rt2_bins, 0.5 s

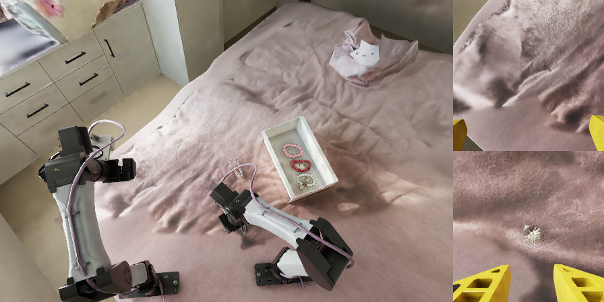R 172 -69 59, 12 11 -99, 48 -88 -4, 33. L 280 281 306, 48 1 -88, 1 -100 -1, 94. Camera -117 -39 979, 54 -3 -84, -8 -100 -2

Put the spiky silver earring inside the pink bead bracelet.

0 135 133 110 114 144 129 166 128 128 128 128 128 128 0
